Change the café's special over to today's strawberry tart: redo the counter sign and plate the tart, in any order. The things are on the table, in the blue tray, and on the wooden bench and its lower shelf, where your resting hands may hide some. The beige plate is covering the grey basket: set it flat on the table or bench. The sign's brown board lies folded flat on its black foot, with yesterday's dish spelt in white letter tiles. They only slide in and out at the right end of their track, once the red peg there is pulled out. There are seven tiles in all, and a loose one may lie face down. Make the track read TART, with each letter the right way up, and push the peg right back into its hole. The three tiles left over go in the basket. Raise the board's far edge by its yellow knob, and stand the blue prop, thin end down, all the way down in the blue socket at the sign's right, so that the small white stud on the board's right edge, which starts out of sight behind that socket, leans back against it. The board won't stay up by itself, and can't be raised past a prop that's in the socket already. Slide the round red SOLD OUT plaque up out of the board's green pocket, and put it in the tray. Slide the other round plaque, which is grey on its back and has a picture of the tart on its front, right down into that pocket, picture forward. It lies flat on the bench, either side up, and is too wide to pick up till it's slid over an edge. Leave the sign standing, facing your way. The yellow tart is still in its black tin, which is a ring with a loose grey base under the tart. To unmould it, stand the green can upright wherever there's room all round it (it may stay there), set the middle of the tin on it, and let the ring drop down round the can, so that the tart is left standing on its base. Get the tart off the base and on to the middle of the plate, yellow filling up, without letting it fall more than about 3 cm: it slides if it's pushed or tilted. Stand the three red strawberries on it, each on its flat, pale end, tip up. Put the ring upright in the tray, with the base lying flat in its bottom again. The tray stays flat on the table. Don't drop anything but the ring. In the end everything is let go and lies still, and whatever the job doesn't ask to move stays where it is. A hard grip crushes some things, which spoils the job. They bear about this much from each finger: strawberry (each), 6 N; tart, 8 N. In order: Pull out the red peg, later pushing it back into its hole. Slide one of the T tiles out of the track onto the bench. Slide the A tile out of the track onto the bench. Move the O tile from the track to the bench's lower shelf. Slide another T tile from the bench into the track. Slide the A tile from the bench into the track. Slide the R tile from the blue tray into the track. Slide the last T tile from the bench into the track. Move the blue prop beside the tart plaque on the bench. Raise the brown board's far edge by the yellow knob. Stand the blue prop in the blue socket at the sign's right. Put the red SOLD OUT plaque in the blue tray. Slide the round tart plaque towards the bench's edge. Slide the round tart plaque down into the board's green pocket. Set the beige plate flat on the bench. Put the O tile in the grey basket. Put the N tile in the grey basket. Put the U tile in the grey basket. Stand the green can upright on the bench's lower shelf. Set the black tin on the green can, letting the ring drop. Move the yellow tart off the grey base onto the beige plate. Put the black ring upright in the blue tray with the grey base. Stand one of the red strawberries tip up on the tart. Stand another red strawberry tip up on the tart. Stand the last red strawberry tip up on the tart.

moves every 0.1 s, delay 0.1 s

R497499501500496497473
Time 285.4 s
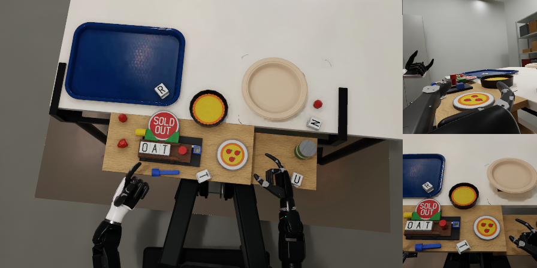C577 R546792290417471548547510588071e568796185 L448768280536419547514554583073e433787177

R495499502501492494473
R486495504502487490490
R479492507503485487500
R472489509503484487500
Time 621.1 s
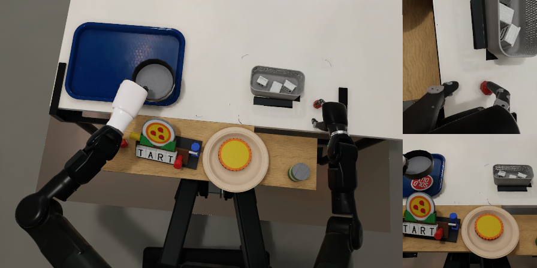C577 R595793337476593527520478595044e599765241 L446762343508588547551456574001e395734252

R510507523494507499500 L475515513499492500500
R513509527493508499500 L467517516500490500500
R505502521496504500500 L477512511500493500500
R500498515497503500500 L478513510500493500500
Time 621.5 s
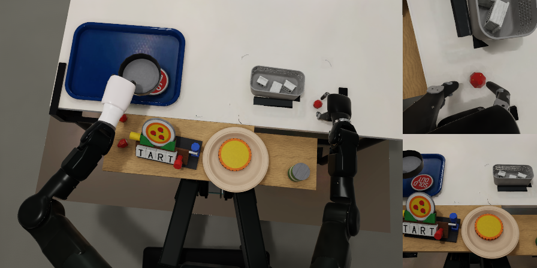C577 R601798343478595520529487595044e595759249 L439767347504589546545457578001e395736252

R499501512497503499500 L475516513500492500500
R500504510496504499500 L469520516500490500500
R498501509498502499500 L478516511499492500500
R497497507 L482519509499493500500e510516502
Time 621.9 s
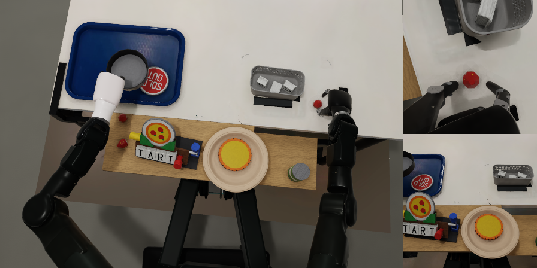C577 R602800346478596516535492593044e591753255 L429772352500589547536457583001e397739252

R497497504 L480524511500492500500e513519502
R497498502 L477530512499490499500
R497499502 L484526506498493500500
R497499502 L489525505500494500500
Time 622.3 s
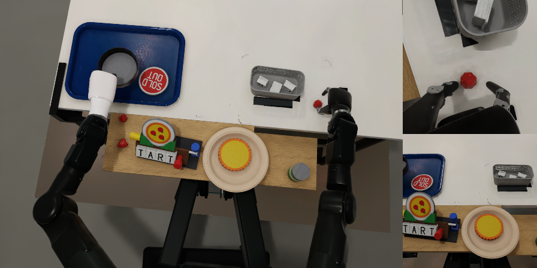C577 R602799347479596516535492593044e590752256 L421780357495589546527457586001e402744254

R498499502 L489529505500494500500
R498499502 L490534505499494500500
R499499501 L492529503499495501500
L496524501499496501500
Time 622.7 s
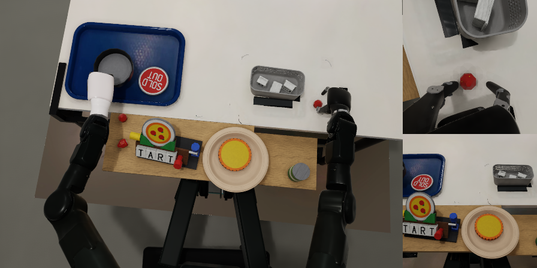C577 R602799347479596516535492593044e590752256 L417789359492588546520456588001e407749256

Re495503501 L499521500e513515500
Re495503501 L501518499499499500500e512515499
R496501500500501503500 L501517498499498499500
R498501499 L500511498
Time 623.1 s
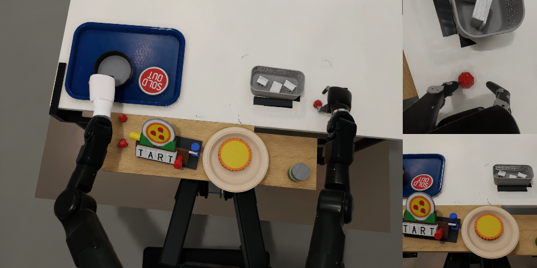C577 R602798348480596517534490593044e589752257 L416795360489588546517456588001e411753256

L501509498
L500509499
L499510500
L499507500
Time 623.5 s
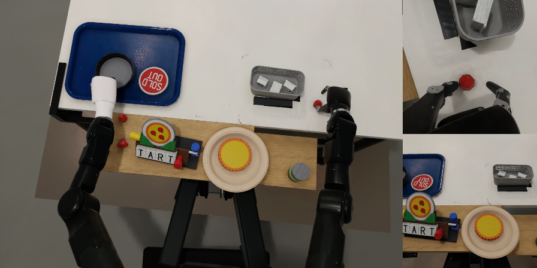C577 R601798348479596517534491593044e589752257 L416798360490588546517456588001e413755256

L500507499
L501507499
L501507499
L500505499
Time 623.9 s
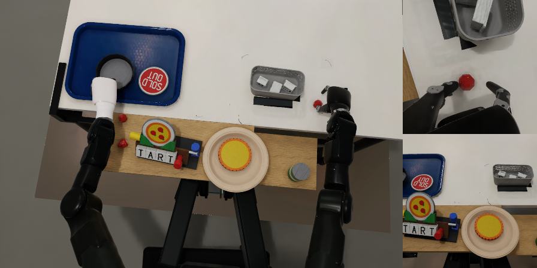C577 R601798348479596517534491593044e589752257 L416800360490588545516456589001e414755257

L500503499500501501518
L501502499500501501518
L500503499499500500511
L499504498
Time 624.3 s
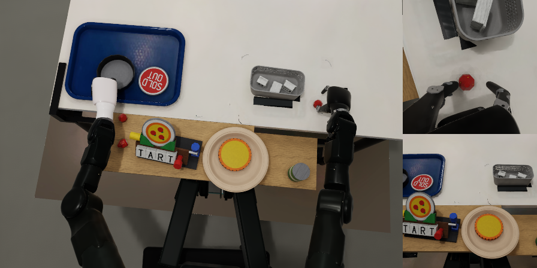C577 R601798348479596517534491593044e589752257 L416800360490588546517456588011e414756257

L500503499
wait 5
R500507498
R501515495
R501517496
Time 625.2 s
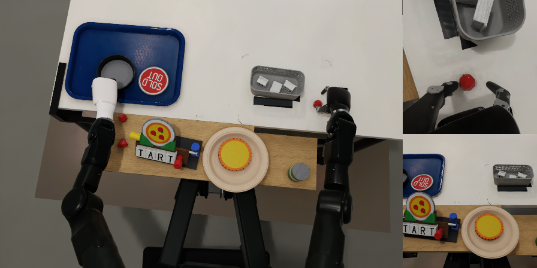C577 R601799348479596517535491593045e589753256 L416801360490588546517456588011e415756257

R501516498
R500513501
R498512502
R499504504
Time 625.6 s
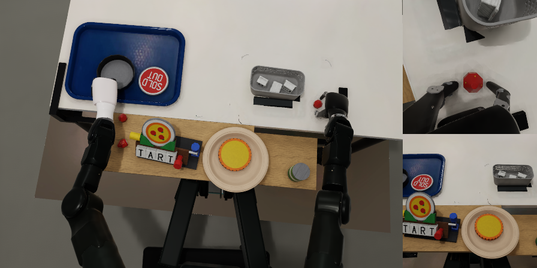C577 R603806346480596517535491593045e588753257 L416801360490588546517456588011e415756257

R500501504
R500500503500500500478
R499500501500500500478
R499500501500500500490
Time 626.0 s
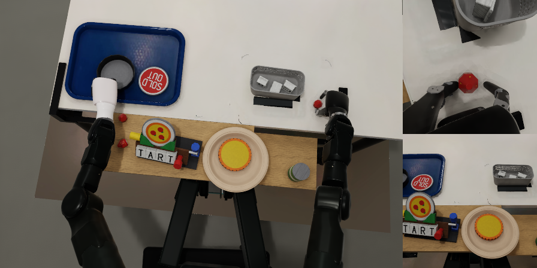C577 R603806347480596517535491593032e587750259 L416801360490588546517456588011e415756257

hold
hold
hold
hold
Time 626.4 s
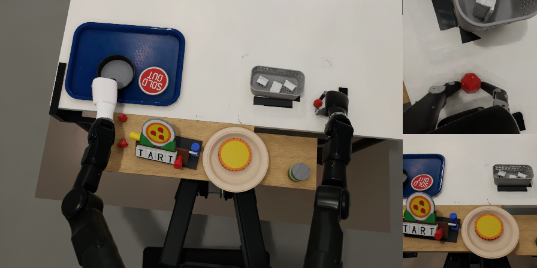C577 R603807347480597516535492593027e586750259 L416801360490588546517456588011e415756257

R498490500
R496482499
R499477499
R503477498
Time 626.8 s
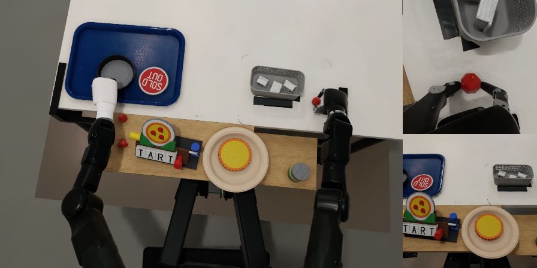C577 R600802348479596517534491594027e587752257 L416801360490588546517456588011e415756257

R506485499
R506493500
R504499499
R504500499
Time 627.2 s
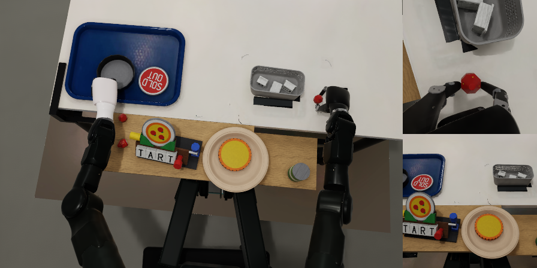C577 R600797348479596517534491594027e589753256 L416801360490588546517456588011e415756257

R504500499
R503500499
hold
hold
hold
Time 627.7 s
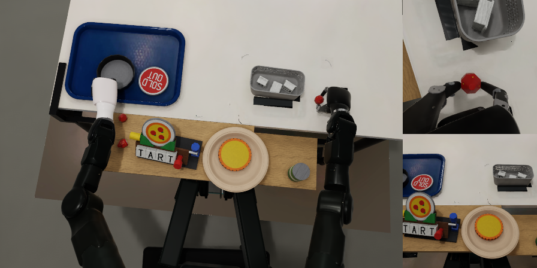C577 R601797348479596517535491593027e589753256 L416801360490588546517456588011e414755257

hold
R497499497500495500500 L499489499
R494498495500491500500 L498478498
R485498489500487500500 L500473495498498495532
R476498484500484501500 L497473492496495490532
R470499480500483500500 L501481487495494487517
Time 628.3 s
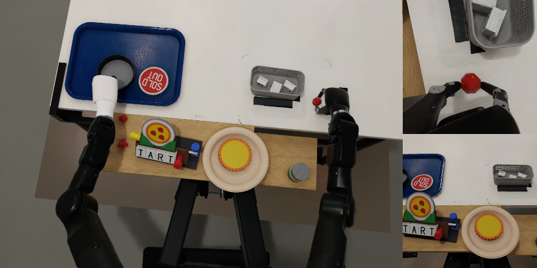C577 R597796345478597514522491597027e592755253 L419794359494590543513458590032e411754256

R470500478500484500500 L503489482494494486500
R478501485500489500500 L501496486495496490500
R478501485500490500500 L502499485496496491500e497510489
R472499482500488501500 L506500482495495488500e499513488
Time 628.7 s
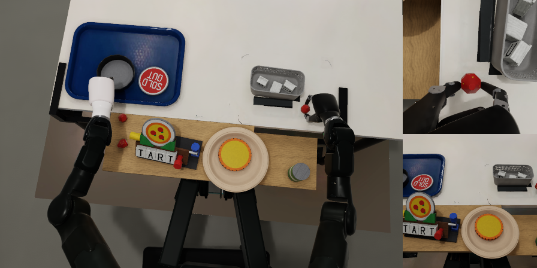C577 R587795338476597509504492600027e594761248 L420790354506593536501464593039e407753252

R474499484501489501500 L507502484495496489500
R474501483500489500500e506507490 L509506483494496489500
R469500480500487500500e506506490 L508504481494495488500
R475499483500488500500 L507503484496496490500
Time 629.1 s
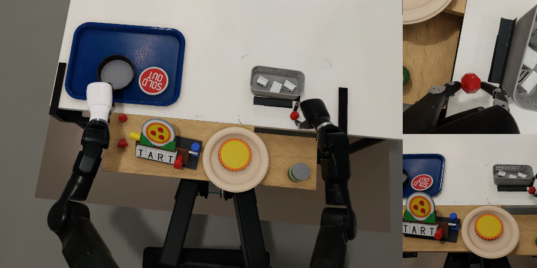C577 R575794331475597505486491599027e595765244 L423790347519594529489473595039e406757248

R476499483500489500500 L506505483495495490500e505516489
R472499481500487500500 L506507481494494488500e508519488
R472499483500488501500 L508507484495495488500
R472499483500488501500 L508511484495496488500
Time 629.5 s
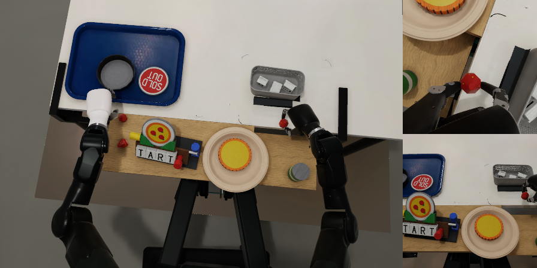C577 R567793326475597502474491596027e596766242 L425791341529592525480480596039e407761245

R468497482501487500500 L507511484494495487500
R471497485501489500500 L505511486495495489500e512518491
R469498484500488501500e501500499 L503511490496496491500e516518493
R467499481500486501500e503499500 L505514492496497491500
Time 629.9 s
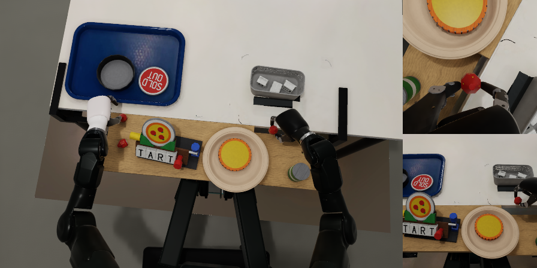C577 R557792319475597498460491591027e596768241 L427794337541589522471489595039e409765242

R474500484501488500500 L504512494496498494500
R477499486501489500500 L501507496498499497500
R475499485501488501500 L501502498e510508499
R475499485500488501500 Le512509500
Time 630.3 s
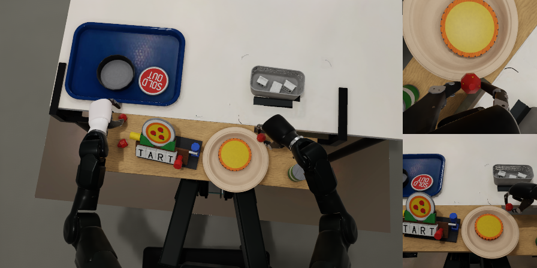C577 R548792313476597495446491584027e596768241 L428797335545587521469494595039e412769241

R478501487500490501500e503494504 L502502499
R481502490500491501500e505492504 L501502499
R486501493501492500500
R491498496501494500500
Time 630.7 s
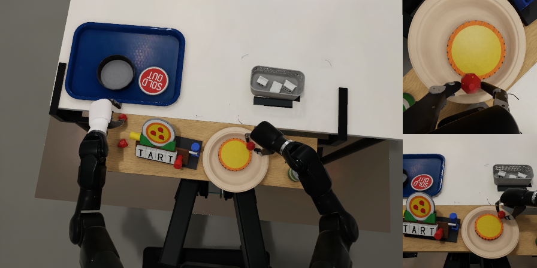C577 R540794308477597490435492575027e596767241 L428797335546586521469494595039e415771241

R490498496501494501500 Le510506501
R491498497501496501500 Le511506501
R492500498500496501500e505491505 L503501500
R492502497500494501500e507489506 L502501499
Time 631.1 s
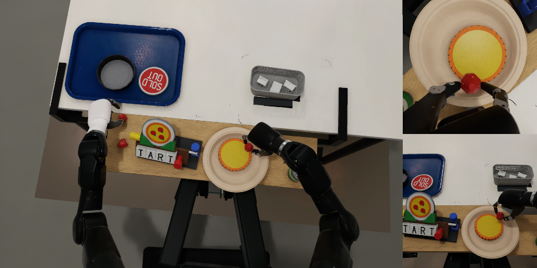C577 R537795306477597489431492572027e596766242 L428797335546586521468494595039e417772241

R495502499501494500500
R497501500501495500500
R495500499501497501500
R496498500e503495503 Le507503501
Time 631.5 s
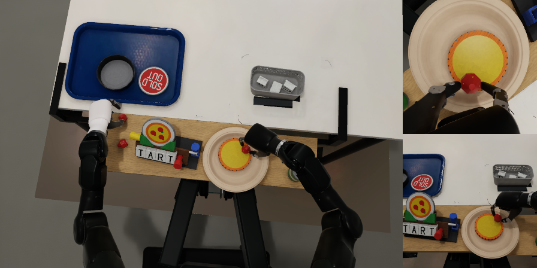C577 R536796305479597488426493567027e597763243 L428797335546586520468495595039e417772241

R496498500e503495502 Le506503501
R499498501
R499497501
R498497501
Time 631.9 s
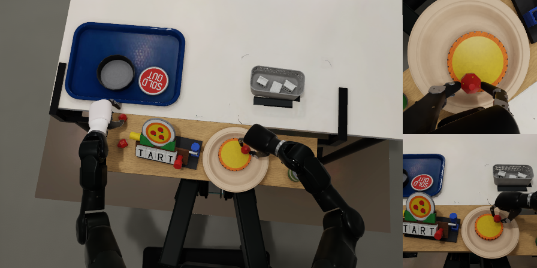C577 R536797305479597488426492567027e598762244 L428797335546586520468495595040e419773241

R498498500
R499499500
R499499500
hold
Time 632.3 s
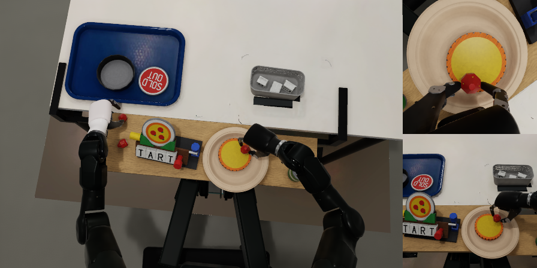C577 R535796305478597488426491567027e598762244 L428797335546586520468495595040e419773241

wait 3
R498505500
R497509500
R496511499
R496511499e502495503
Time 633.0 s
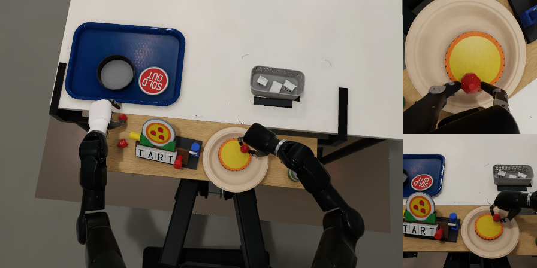C577 R535796306477597489426490567027e598762244 L428797335546586520468495595040e419773241

R496510499e503494504
R500510499
R502506502
R501507501
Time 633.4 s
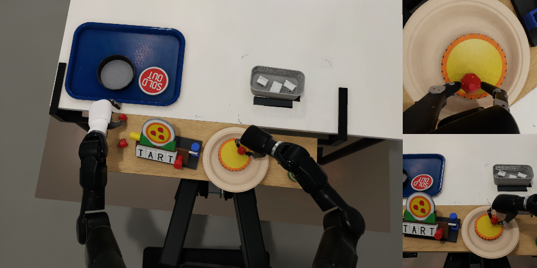C577 R533800305477597488426491566027e598762244 L428797335546586520468495595040e419773241

R500506499e502496502
R501504499e502496502
R502502500500500499511
R502500502500500499511
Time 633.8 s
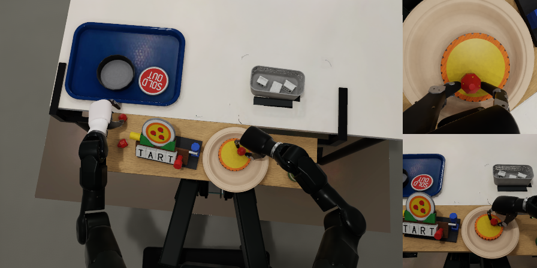C577 R533802305478597488426491566027e599761245 L428797335546586520468495595040e419773241

R501500501500500499506
hold
hold
hold
